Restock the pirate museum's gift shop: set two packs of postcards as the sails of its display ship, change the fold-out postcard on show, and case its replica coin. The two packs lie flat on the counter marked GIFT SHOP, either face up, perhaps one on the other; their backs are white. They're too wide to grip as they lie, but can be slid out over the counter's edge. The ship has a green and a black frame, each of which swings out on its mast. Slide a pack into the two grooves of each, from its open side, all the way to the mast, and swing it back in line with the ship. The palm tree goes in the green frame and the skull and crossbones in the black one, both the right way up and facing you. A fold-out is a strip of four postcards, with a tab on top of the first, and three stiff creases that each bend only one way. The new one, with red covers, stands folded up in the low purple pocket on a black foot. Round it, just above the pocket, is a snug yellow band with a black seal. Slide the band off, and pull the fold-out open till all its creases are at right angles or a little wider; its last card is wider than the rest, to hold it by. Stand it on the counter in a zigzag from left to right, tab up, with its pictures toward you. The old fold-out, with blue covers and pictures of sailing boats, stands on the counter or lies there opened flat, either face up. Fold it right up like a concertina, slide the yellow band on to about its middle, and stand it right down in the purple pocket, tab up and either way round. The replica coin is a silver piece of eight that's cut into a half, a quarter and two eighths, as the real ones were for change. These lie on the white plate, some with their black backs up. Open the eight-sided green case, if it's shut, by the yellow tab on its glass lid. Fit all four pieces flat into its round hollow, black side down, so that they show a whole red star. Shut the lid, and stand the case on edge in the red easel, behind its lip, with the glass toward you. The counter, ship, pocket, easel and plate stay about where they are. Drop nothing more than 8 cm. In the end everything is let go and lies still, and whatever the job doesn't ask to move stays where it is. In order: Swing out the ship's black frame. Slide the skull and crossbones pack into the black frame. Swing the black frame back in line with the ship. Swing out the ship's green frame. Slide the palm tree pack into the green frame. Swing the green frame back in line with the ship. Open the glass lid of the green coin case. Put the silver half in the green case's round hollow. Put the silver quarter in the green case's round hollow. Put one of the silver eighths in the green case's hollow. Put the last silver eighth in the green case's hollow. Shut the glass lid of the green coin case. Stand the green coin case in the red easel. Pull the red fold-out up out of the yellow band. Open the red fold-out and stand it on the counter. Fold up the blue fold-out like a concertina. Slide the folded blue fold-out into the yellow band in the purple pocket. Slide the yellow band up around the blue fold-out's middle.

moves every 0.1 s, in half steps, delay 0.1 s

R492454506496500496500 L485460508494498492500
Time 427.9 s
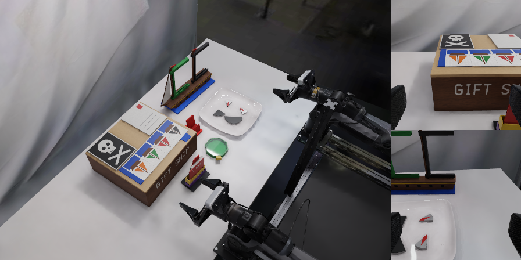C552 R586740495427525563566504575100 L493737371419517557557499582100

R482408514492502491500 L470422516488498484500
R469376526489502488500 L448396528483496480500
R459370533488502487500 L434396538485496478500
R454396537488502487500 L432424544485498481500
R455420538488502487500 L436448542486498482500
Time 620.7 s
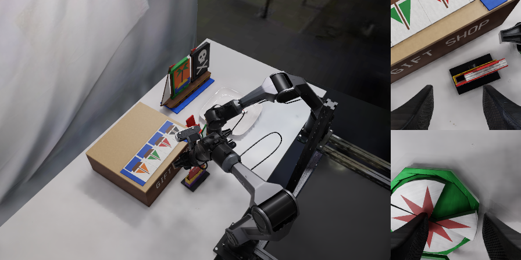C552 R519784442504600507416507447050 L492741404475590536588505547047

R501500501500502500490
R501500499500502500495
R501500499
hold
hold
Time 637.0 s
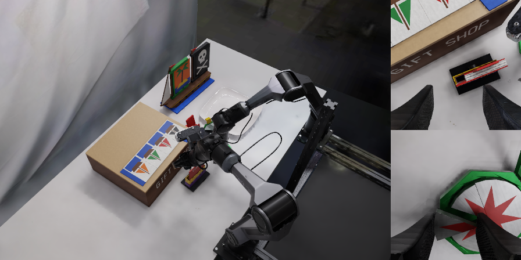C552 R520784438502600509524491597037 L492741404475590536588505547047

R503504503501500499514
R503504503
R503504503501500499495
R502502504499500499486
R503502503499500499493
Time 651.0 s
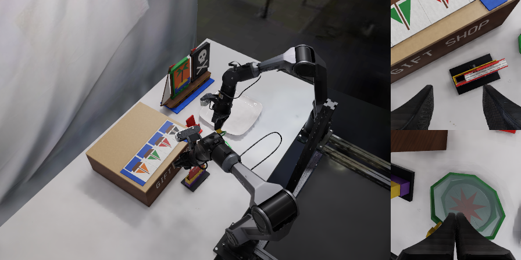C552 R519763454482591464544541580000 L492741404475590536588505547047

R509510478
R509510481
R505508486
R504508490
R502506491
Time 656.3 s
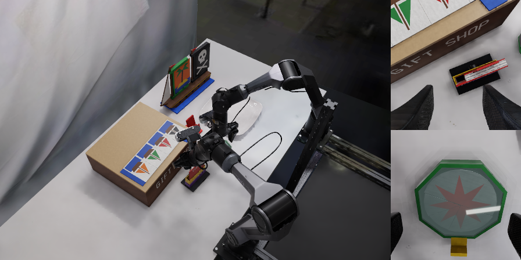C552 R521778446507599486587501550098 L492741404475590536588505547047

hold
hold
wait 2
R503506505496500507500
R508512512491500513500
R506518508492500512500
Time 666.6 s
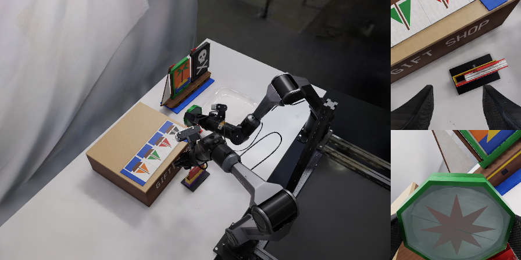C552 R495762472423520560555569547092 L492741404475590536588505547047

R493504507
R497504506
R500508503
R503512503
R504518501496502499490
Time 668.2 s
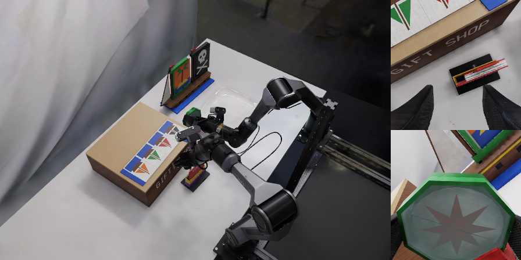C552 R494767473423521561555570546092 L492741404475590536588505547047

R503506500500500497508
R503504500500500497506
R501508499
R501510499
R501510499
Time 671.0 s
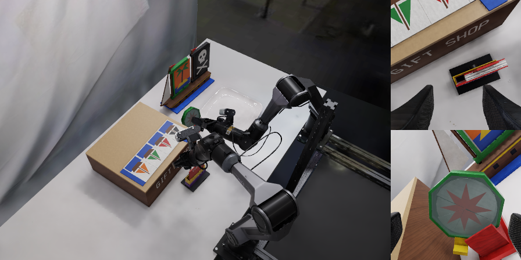C552 R503761466423521560555570546099 L492741404475590536588505547047

R500504500
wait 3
R502494491507486495500 L500502503498486493500
R506484481515474495500 L502504504499472486500
R507476471521462492500 L502506504500460479500
R504466463521456495500 L504510504499458477500
R503466457522454496500 L506510503499458477500
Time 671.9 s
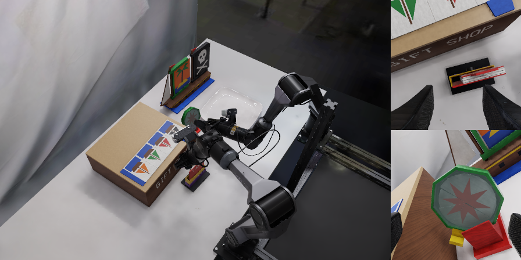C552 R505761464417520551551562559099 L492741405477591534580498560047

R505472459521454495500 L506510503497458476500
R509476457521454495500 L506510503497458476500
R510478456521454495500 L506510503497458476500
R510482453521452495495 L507510504497458476500
R511484451520452496495 L507508504499456475500
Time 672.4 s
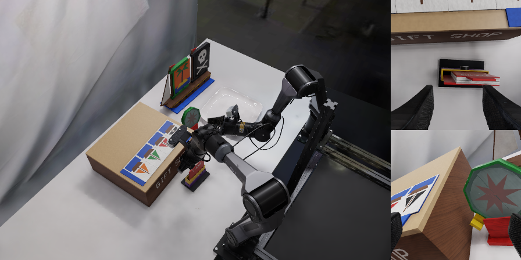C552 R508757456405518526531550581098 L492743405481594527558488581047

R513486450521452497488 L509508505499456475500
R514488451520452499490 L510510504499456475500
R511490451520452499486 L509510502499456475500
R511492451521452500490 L509510502499456475500
R510494453521452500477 L507508504500456473495
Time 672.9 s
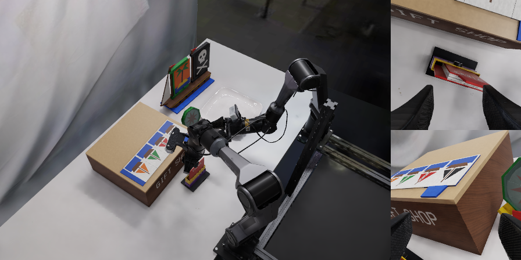C552 R511756446402519496503538592078 L493745407489597523529481594047

R510500453523452502481 L507508504500456473495
R506504454521454503477 L507508504500456473495
R503508454521454503485 L510508504499456475500
R497516455521454503487 L510508504499456475495
R493522456524454503493 L510508504499456475500
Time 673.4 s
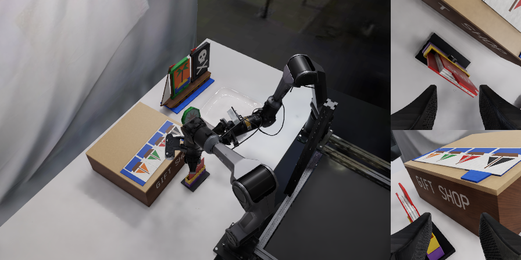C552 R512757437408520467473526593042 L493747408497597522496478597040

R492532458524454503495 L509508502500456473495
R489538458523454504500 L509508505500456473500
R488544462524454506500 L509508505500458473500
R488544468523458507500 L509508505499460475500
R492534479517468505500 L507506501499470480500
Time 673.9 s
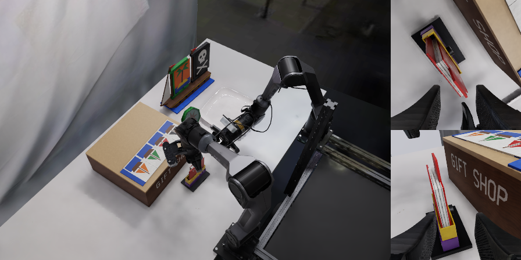C552 R511764428422524442443513582035 L494748410506597524464480591034

R495528485514474505500 L508504500498476485494
R494526489512478505500 L508502500498480485494
R494524492512482505500 L508504500496480486500
R493520493512484505500 L508504500498484487500
R494516495510486504500 L507502498499486489500
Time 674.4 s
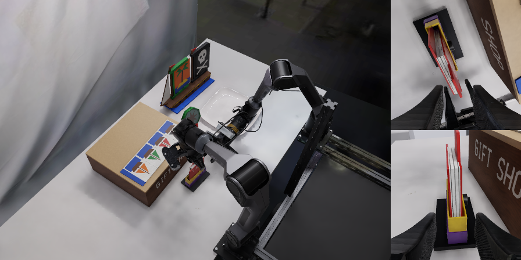C552 R510770424433527431430505571035 L495749410510596525448484584029

R493514499507488504500 L507502498498488490500
R495510503506494503500 L508504500498478485500
R495504506 L509508502497468479500
R495500506 L510508504499460475495
R495500506 L512508505500458473495
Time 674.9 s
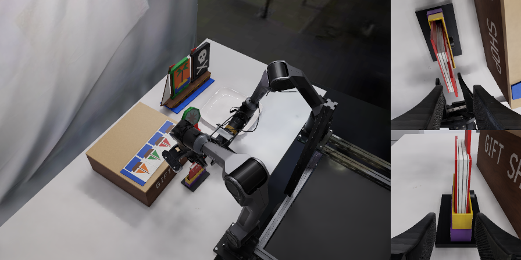C552 R510772423437528428425503566035 L495750411513595527436488575028

R495498506 L510506501499470480500
R495500506 L510508498498484487500
R496500504 L508506497497494492500
L507506495497498495500
L507506495497498495500
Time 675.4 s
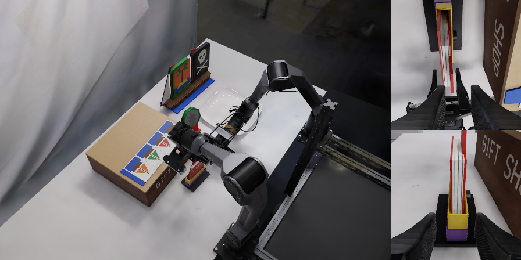C552 R509772424436528428426501567035 L496750412517594530424493565025

L507504495
L507504495
L507504495
L505504497
L503502497
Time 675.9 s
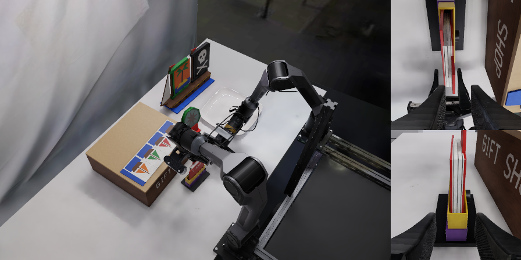C552 R509772424436528428426501567035 L497751412518594529424495564025

hold
hold
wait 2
R490506491 L503516503497500495500
R481514483501496499500 L507530504491500489500
R485514484 L509538508492502491500
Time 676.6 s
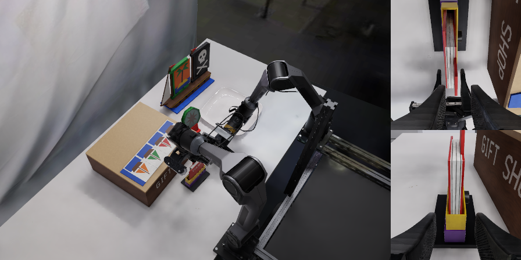C552 R508772424436528428426500567035 L497752412520594528423498564025

R496512486 L510536509
R502510486 L506528511
R498508485 L506524514
R493510481 L501514514504500504500
R490510478 L498508511504502504500
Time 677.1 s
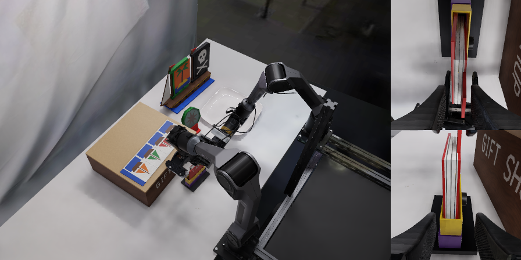C552 R506774422437529428425499566035 L499759412525594524423505564025

R493510481 L496502510503502505500
R492508482 L498500509503502505500
R491508484 L498500509503502505500
R488508484 L496500507503502505500
R492508488 L497500506
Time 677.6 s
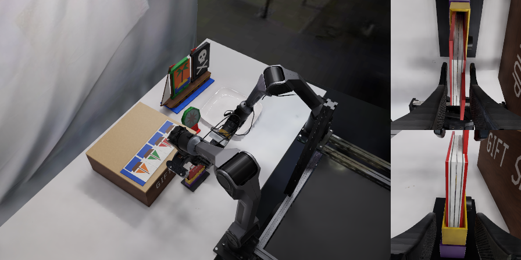C552 R504775419438529427423499564035 L499759413525594525423504564025

R494506489
R495506490
R494504492
R497504495
R498504496497504497492 L499498499500502500492
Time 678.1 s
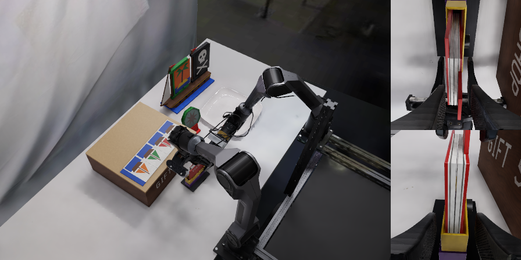C552 R503775418438529427424499564035 L499759413524594525423502564025

R498504496497504497492 L499498499500502500492
R498504496
R501504496
R501504499
hold
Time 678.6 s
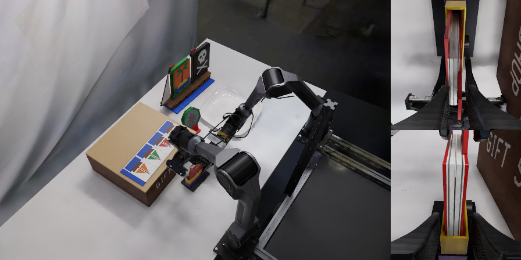C552 R503775417437529428424500566028 L499759413524594525423502564017

R501502501499500499484 L497498500500500500483
R503502500500500500484 L497498500500498500483
R501500501500500500490
R503502500500500500491
R503502500500500500491
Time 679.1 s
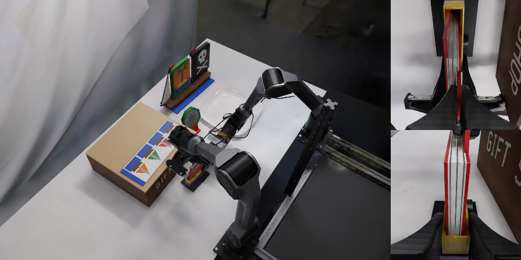C552 R503776417437529428425500566021 L499759413523594525423502564003

hold
hold
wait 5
L500488500
L500476500
L501466499
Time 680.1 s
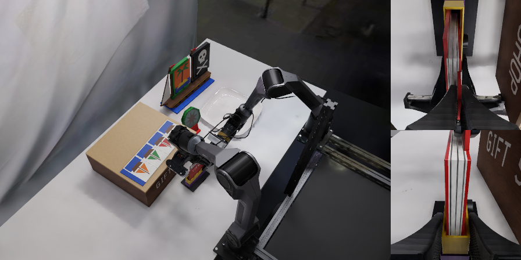C552 R503776417437529428425501566021 L499759413524594525423502564003

L501460499
R500500500503500503490 L503458497504500504498
R500500500506500505490 L507458495506500505498
R499500501506500505490 L508458494507500507498
R499500501504500504490 L508456494508500509498
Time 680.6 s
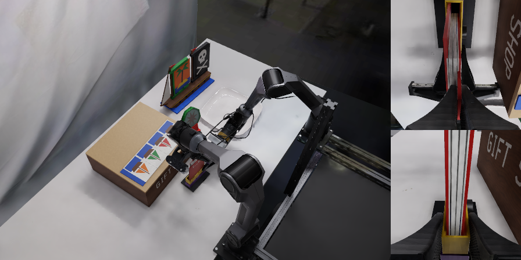C552 R503776417437528428425499566021 L499752413522594527423500564003

L509460492508502509498
L511466491506502508498
L511474491505500507498
L511486494
L511490494
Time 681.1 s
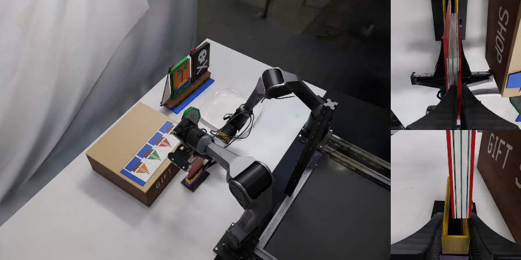C552 R503776417437528428424497565021 L500744412516593532423492564003

L511492494501500501498
L512488492
L514488494503502503498
L514490491
R499500501498500496490 L511496494
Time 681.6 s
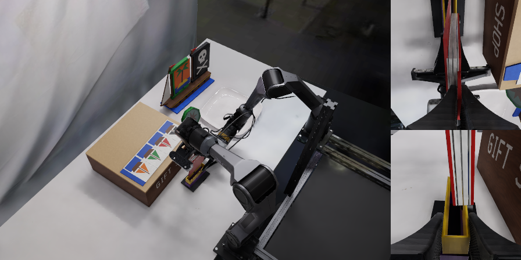C552 R503776417437528428424497565021 L501741411514593534423489563003

R499502501495500493490 L510502495
R499502501495500493490 L508506497
L507506495
L507506495
L507504495
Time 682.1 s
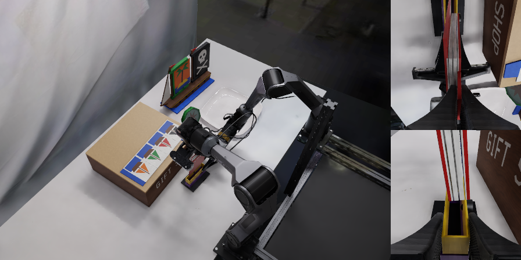C552 R503776417437529428425500566021 L501740411514593534424488564003

L505504497
L504502498
L504502498
hold
hold
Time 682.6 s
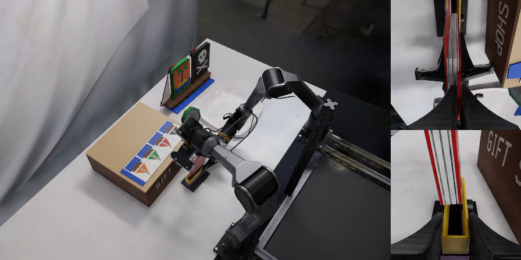C552 R503776417437529428425500566021 L502741411515593534424489564003

hold
hold
R500500500499500501514 L499486499508484500498
R500500500499500501510 L499472499515470498498
R500498500499500501510 L497464500520460496498
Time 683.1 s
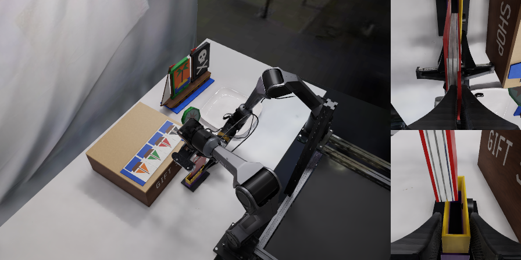C552 R503776417438530428424501566028 L503740410514593535422489562003

R497492500 L495460506524454494498
R499490501 L495460509527470503498
R500490503 L493458510526488513498
R506488508 L492464512520510523498
R514486515 L494470513514524529498
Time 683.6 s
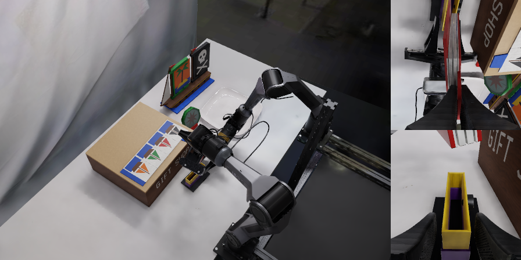C552 R503777417438530428425501566035 L504733409504587548413480544003

R518484519 L494478513509534532498
R520480520 L494480513506538535498
R524472527 L492480512505538537498
R530466532 L491478513505538537498
R533450532505510507500 L489478515505540537498
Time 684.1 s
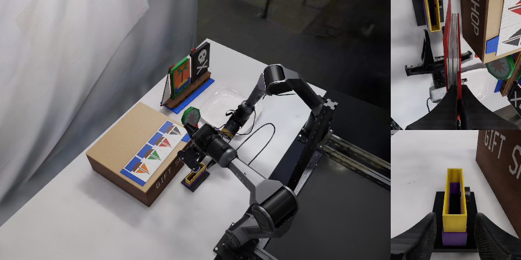C552 R507775422437530428425502566035 L504731410500586550430464562003

R533438529506520511500 L489478515505540537498
R524428521511532515500 L489478515505540537498
R512428516512540516500 L489478515505540537498
R509430511515544516500 L489478515502540537498
R508432512515546516500 L489480515502542537498
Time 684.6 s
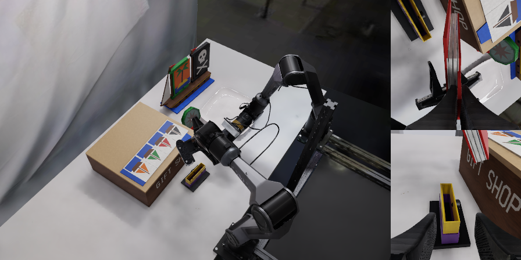C552 R513763427424529441437492577035 L504729411497586550458453578003

R509434516515546516500 L489480515502542537498
R511434518514546515500 L489480515502542537498
R511436518514546515500 L489480515502540537498
R512436516513546512500 L488480516502540537498
R514438518513544512500 L488480516501540535498
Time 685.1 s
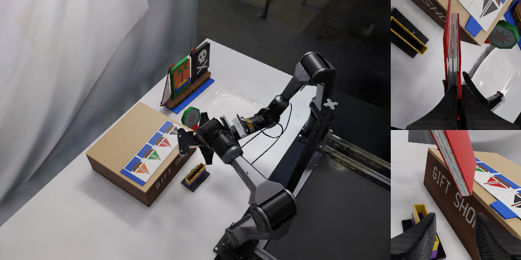C552 R514749427407523470465476591035 L503727412494586550493450586003

R515440519513544512500 L488480516501540535498
R515438519512546513491 L488480516501540535498
R515430519514546515491 L489482515501542535498
R515422519514546518488 L488482516501542535498
R515422519514546518492 L490482518501542535498
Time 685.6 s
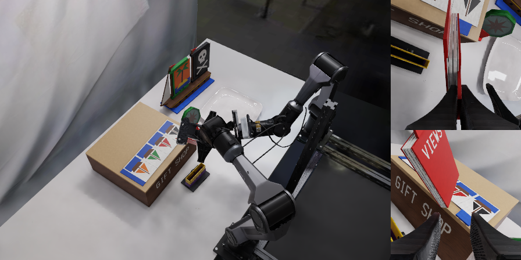C552 R517738429401516501495464593025 L503725413490586549527454585003

R512444513508532512500 L490480518499540537498
R509468511502518507500 L490480518498540536498
R506486505500508503500 L488480519498540536498
R503490503 L488482519499540534498
R501490501 L490486518496542534498
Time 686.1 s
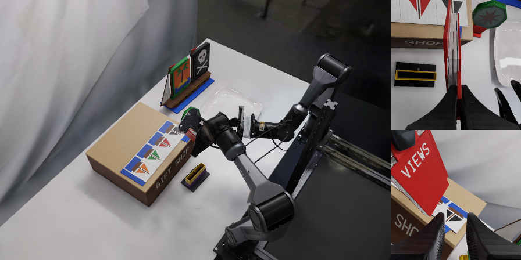C552 R518731431402510518513459590019 L502723414486586550558467574003

R501490499 L490486518496542534498
R501492499 L490484518496542534498
R501494499 L491486519496540534498
R500496500 L491486519496540534498
L490486520496540534498
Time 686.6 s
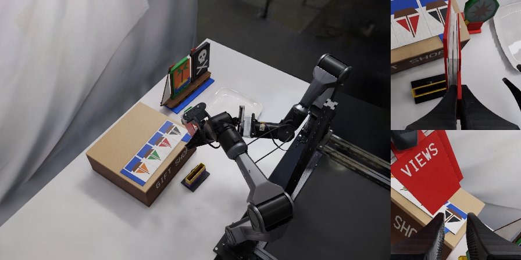C552 R518730431402509519514459590019 L502722415483585549582485555003

L490484520496542534498
L491484522496542534498
L491484522496540534498
L491484522495540533498
L490484523495540533498
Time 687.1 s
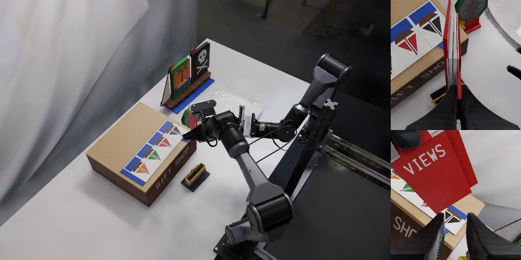C552 R518730431402509519514460590019 L502720417479584549595506530003

L491486522495540533498
L493488520493540534498
L493488520493540534498
L493486520492540533498
L491486522492540533498
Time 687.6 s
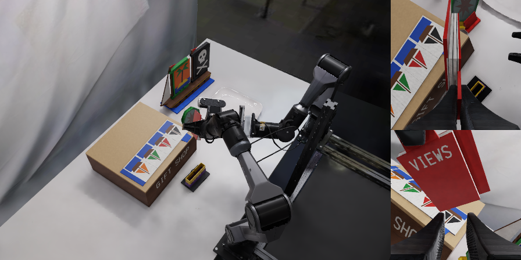C552 R518730431402509519514460590019 L502719418476584549596527502003

L493486520492540533498
L494488519490540532498
L495488520490540532498
L495490520490540532498
L494490519490540532498
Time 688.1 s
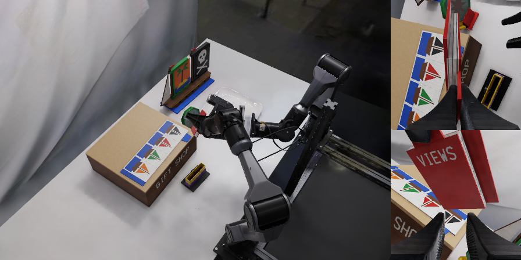C552 R518730431402509519514460590019 L503717420473582550586544474003

L494490519490540532498
L494490519488540532498
L495490520488540532498
L494490522488540532498
L494490519488540532498
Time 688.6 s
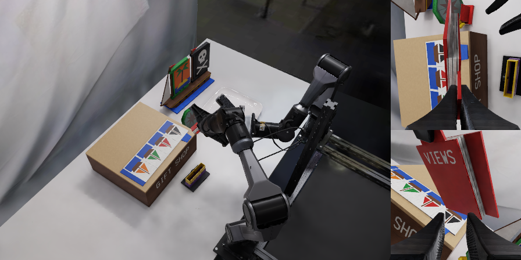C552 R518730431402509519514460590019 L503717421470581550565556448003

L494490519488540532498
L494492519486540531498
L494492519486540531498
L494492519486540531498
L491492519483538531498
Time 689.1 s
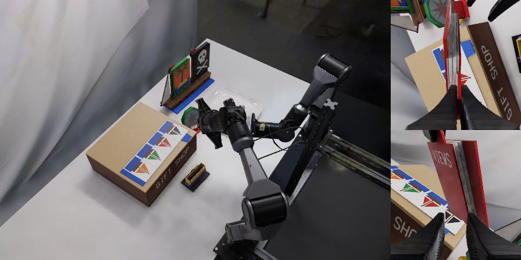C552 R518730431402509519514460590019 L503716422467581549536559428003

L490492520483538531498
L485494519480536528498
L484498518479532527498
L487500515483524519498
L485502514483522517498
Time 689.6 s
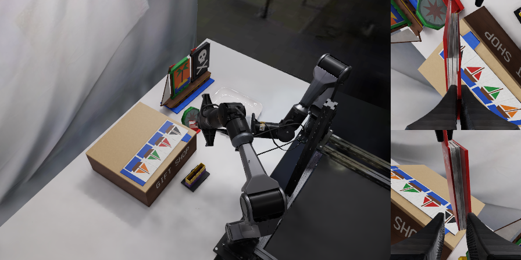C552 R518730431402509519514460590019 L501716424464580548506553415003

L485502514480522517498
L482502514480522517498
L485502511487514512498
L491502508495508506498
L492500506
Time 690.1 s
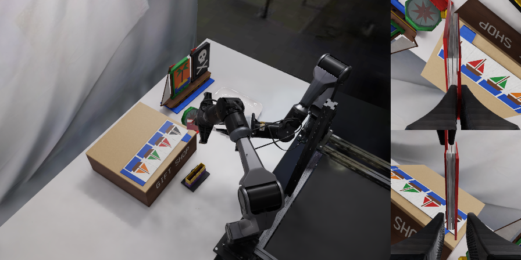C552 R518730431402509519514460590019 L500717426463582543490543410003

L493500507
L496500507
L496500507
L495498506
L495498506
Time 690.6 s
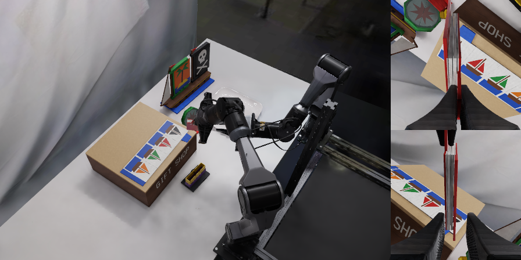C552 R518730431402509519514460590019 L500717426463582543489542410003

L497498506
L499498504
L500498503
hold
hold
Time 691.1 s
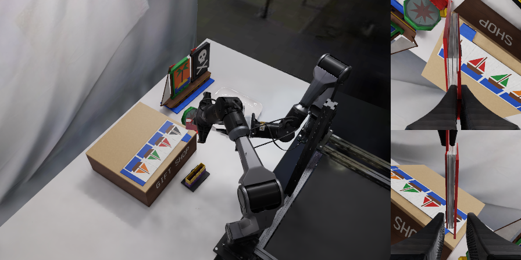C552 R518730431402509519514460590019 L499717426463582543489542410003

hold
hold
R489494501
R476490503500498503500
R480492501
R483502501
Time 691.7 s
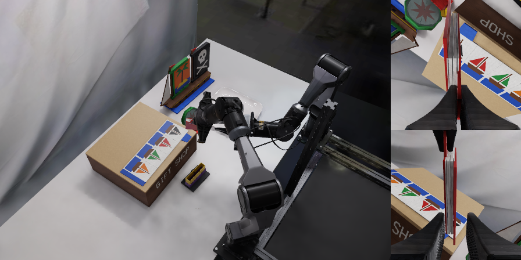C552 R516728431402507519515461591019 L499717426463582543489542410003

R486508498
R479510500
R476512500
R476514500
R480514498
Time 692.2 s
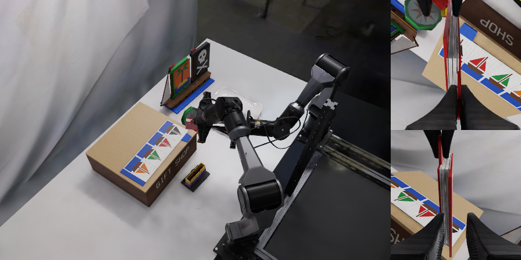C552 R513727432402506519515460591019 L499717426463582543489542410003

R480514498
R479514500
R479514500
R486514498
R491514498
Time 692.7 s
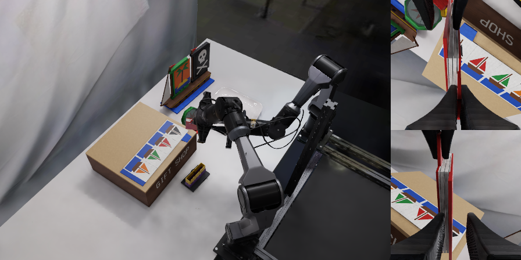C552 R510727433402506519515460591019 L499717426463582543489542410003

R494512497
R494512497
R496514496
R496512496
R497510497
R499506499499500499480
